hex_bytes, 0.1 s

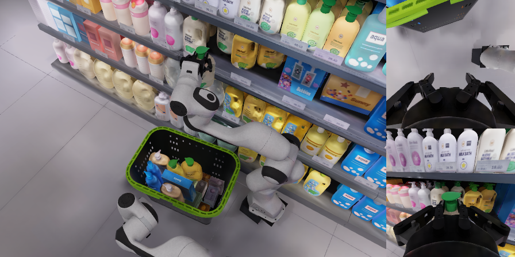R 34 980 1019, 26 12 96, 96 -1 -26, 31. L -253 1547 455, 3 100 -5, 74 -5 -67, 85. Camera 1991, 0 83 55, 100 0 0

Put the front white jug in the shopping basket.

75E8367C37DC7D1809CB8800800800800800800000
